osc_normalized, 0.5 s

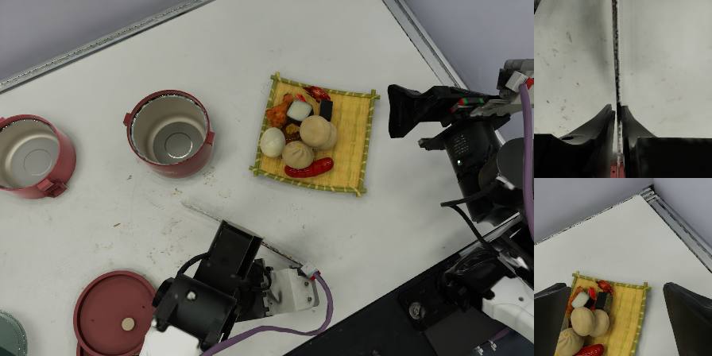R 284 -330 255, 93 -33 -14, -35 -90 -26, 87. L 173 39 68, -12 -30 -95, -95 32 2, 6. Camera 158 2 775, 23 -14 -96, -48 -88 1

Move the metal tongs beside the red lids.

[0.000, 0.000, 0.000, 0.000, 0.000, 0.000, -0.99, 0.256, 0.242, 0.046, 0.001, 0.009, 0.231, 1.00]
